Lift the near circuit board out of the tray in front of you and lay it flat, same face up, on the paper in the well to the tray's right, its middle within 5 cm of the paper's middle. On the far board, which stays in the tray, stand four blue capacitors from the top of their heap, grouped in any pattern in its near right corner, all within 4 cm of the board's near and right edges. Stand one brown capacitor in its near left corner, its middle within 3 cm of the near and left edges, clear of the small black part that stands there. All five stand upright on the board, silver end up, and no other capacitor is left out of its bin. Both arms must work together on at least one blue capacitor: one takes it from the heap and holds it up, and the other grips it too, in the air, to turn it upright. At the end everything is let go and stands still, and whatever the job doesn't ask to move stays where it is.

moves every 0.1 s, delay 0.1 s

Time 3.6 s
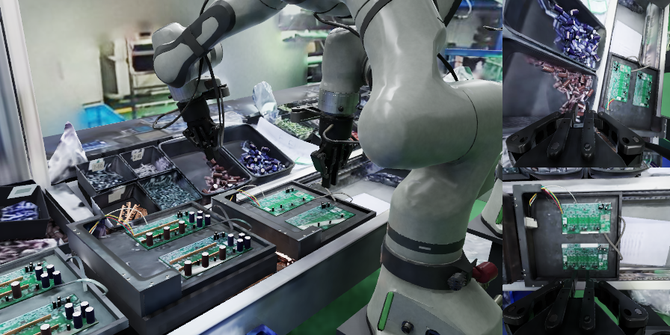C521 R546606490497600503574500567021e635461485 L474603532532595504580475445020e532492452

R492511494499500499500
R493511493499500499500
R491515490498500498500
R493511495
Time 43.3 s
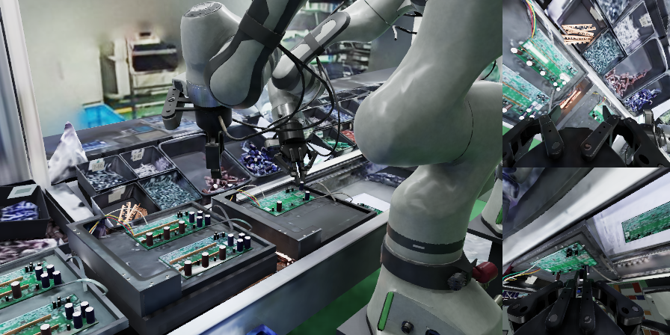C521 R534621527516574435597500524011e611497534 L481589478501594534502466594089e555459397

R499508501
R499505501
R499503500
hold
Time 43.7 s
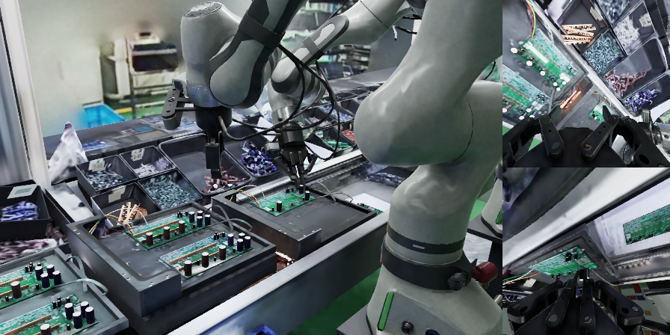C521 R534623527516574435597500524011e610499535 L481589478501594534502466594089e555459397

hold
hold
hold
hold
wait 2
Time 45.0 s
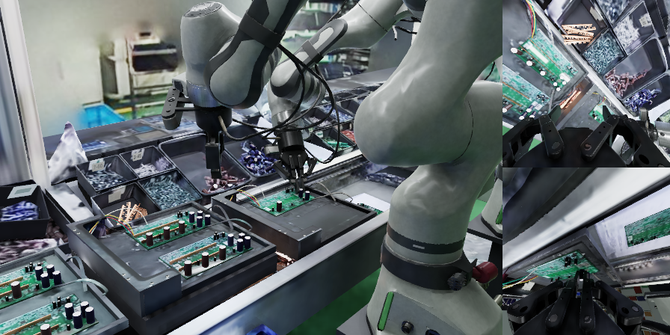C521 R534626527516574435597500524011e610500535 L481589478501594534502466594089e555459397

R500501500500500500514
R500501500500500500506
R500501500500500500506
hold
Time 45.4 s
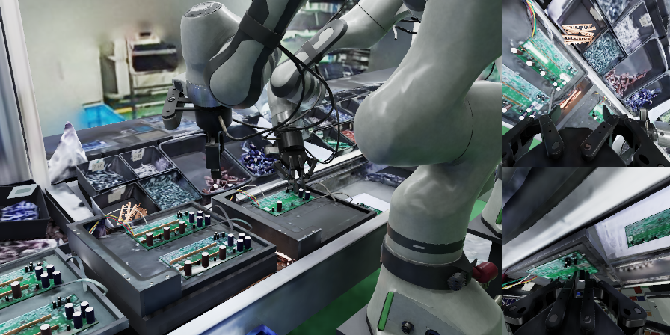C521 R534627527516574435597500524017e610500535 L481589478501594534502466594089e555459397

R498491507
R497484513
R495481518504502499500
R493484518507505498500
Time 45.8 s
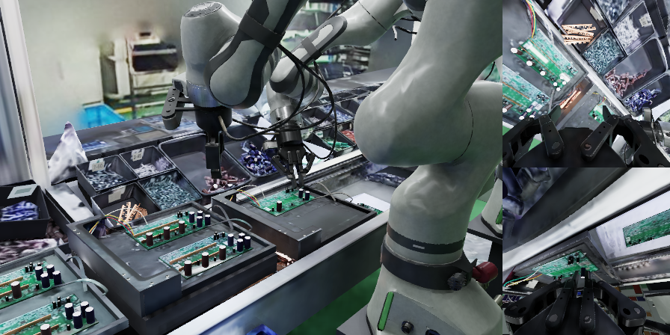C521 R532623531515575436597500523017e610499535 L481589478501594534502466594089e555459397

R492488514511508498500
R491491513514509498500
R492493513516510498500
R491493513515510498500
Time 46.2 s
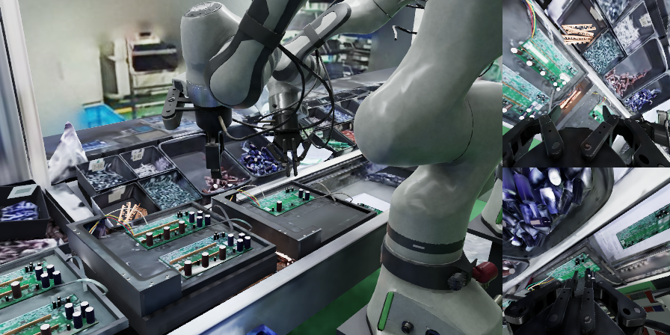C521 R528617538510585448599495511017e611493530 L481589478501594534502466594089e555459397

R491494514515510498500
R491494514515510498500
R490494514515510498500
R490494514515510498500
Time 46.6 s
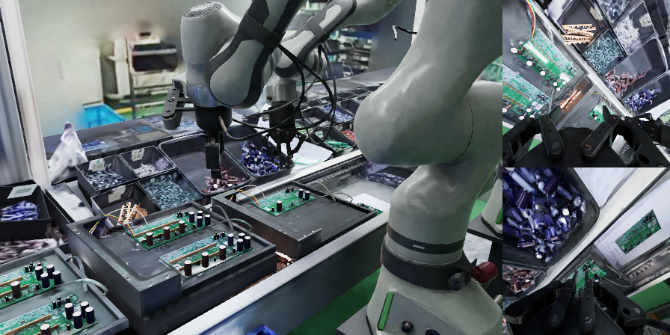C521 R523614544506594467599492494017e611486522 L481589478501594534502466594089e555459397

R490495515515510497500
R490495515515510497500
R489495515515510498500
R490495516515510498500
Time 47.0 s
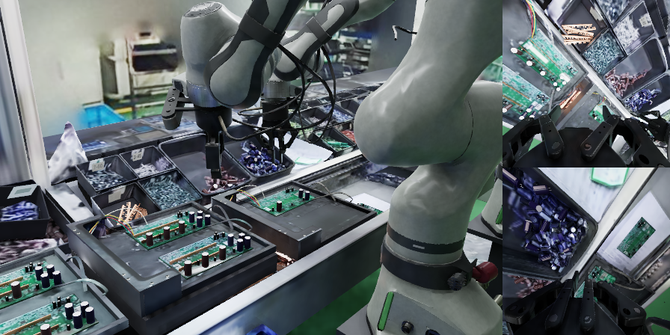C521 R518612550505599488597492477017e608484516 L481589478501594534502466594089e555459397

R490495516516511498500
R489495516516511498500
R489496515515510498500
R489497517515510498500
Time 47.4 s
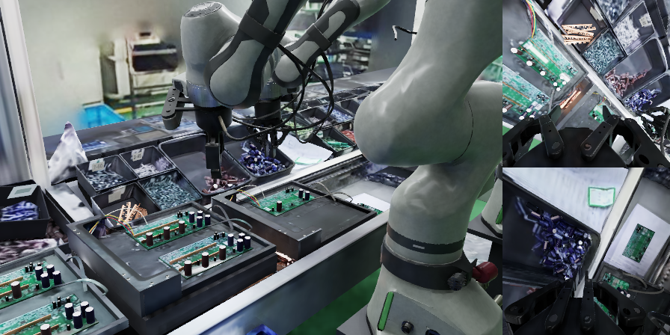C521 R513609557507599510592497461017e604484510 L481589478501594534502466594089e555459397

R488497518515510497500
R488497516515510497500
R488497516515511498500
R489498518516511498500
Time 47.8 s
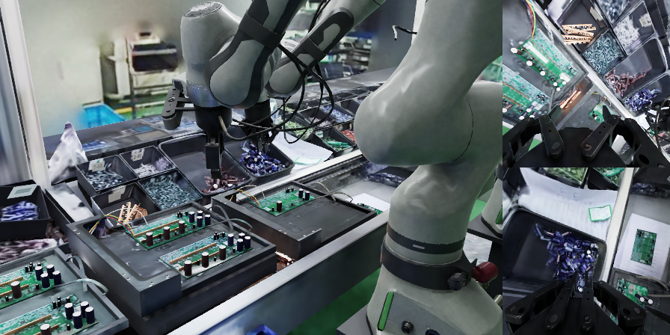C521 R508608564513595530585505448017e598488504 L481589478501594534502466594089e555459397

R490499517514509498500
R491500514512508498500
R494501511509507498500
R496503509506504499500
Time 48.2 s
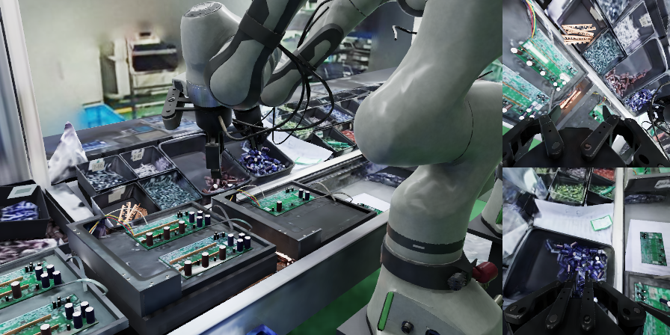C521 R504607570520587545578514439017e591495500 L481589478501594534502466594089e555459397

R498505506503502500500
R500506506
R499505506502501500500
R498506506502502500500
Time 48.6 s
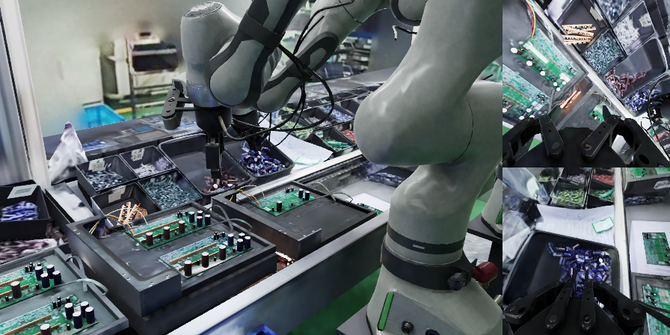C521 R503609572522585549576516437017e589499500 L481589478501594534502466594089e555459397

R499506505
R500503502
hold
hold
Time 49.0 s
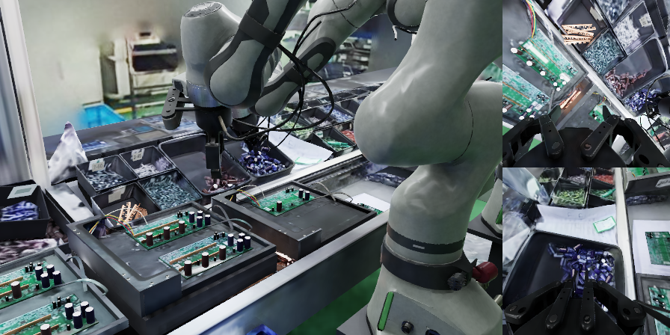C521 R502611574523584550576517437017e587501500 L481589478501594534502466594089e555459397

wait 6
R501504502504501496500
R503509505507502493500
R501514507510503492500
R501513507509502493500
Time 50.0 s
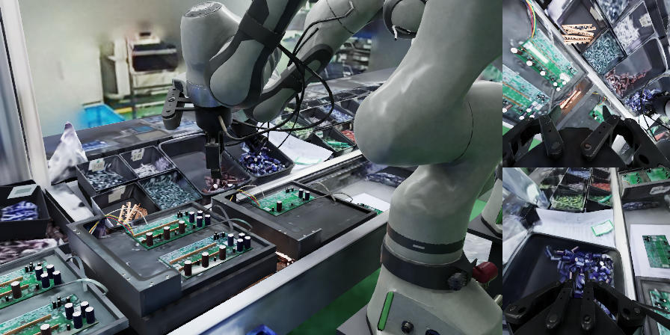C521 R504613574529579554575516436017e585505499 L481589478501594534502466594089e555459397

R501506507506501495500
R501503506503501498500
R502503506
R502506506
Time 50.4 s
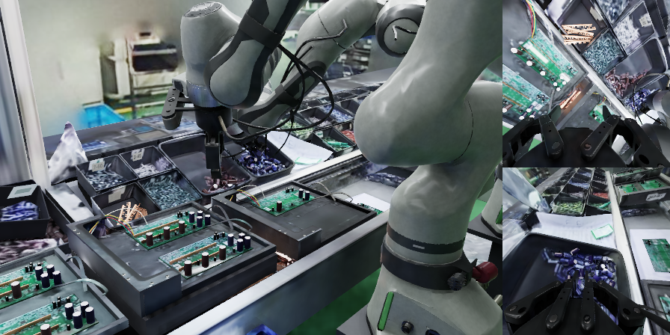C521 R505617577535573559574516435017e582512498 L481589478501594534502466594089e555459397

R500504504
R500503504
R500504504
R501506505
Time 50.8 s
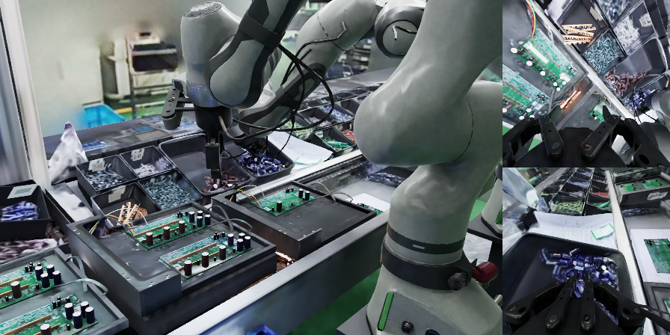C521 R505618578535573559574516435017e582513498 L481589478501594534502466594089e555459397

R501505505
R500501503501499500482
R499499501501499500482
R499499500500500500485
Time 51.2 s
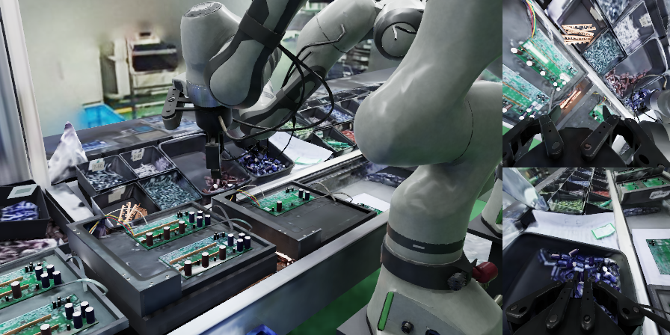C521 R506620579535573559575516436011e581514499 L481589478501594534502466594089e555459397

R499499500500500500488
R500500500500500500488
R500500500500500500488
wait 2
R501490499
R502479498
R508478489494499503490
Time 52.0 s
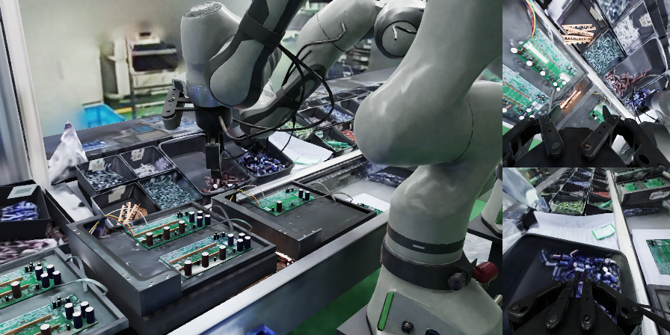C521 R506617579535573559574517435011e583511499 L481589478501594534502466594089e555459397

R514486481489498507490
R520494478485497510490
R520496477484497510490
R518498476484498510490
